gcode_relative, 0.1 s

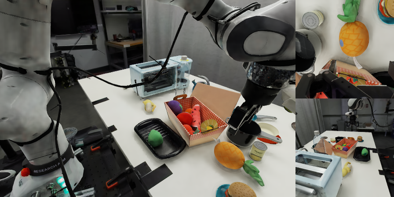R 528 -300 180, -1 13 -99, -100 -4 0, 88. Camera 97 -456 503, 45 74 -49, 84 -54 -4

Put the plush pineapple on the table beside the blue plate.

M2
